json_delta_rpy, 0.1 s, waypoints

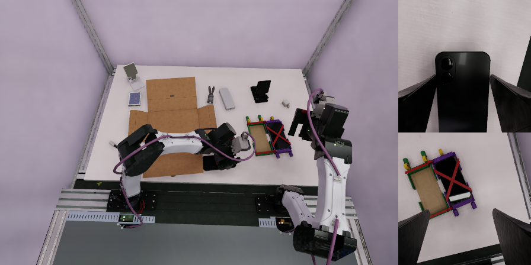R 237 -361 231, 76 -17 -62, -21 -98 0, 85. L 184 -92 37, 5 -62 -78, -98 -16 7, 72. Camera -187 29 930, 49 1 -87, 3 -100 0

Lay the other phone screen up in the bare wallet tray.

{"right": {"position": {"x": -0.7, "y": 0.1, "z": 0.4}, "rotation": {"roll": 0.0, "pitch": 0.1, "yaw": 0.1}}, "left": {"position": {"x": 29.0, "y": -15.4, "z": 46.2}, "rotation": {"roll": -11.2, "pitch": 7.1, "yaw": 8.9}, "grip": 0.36}}
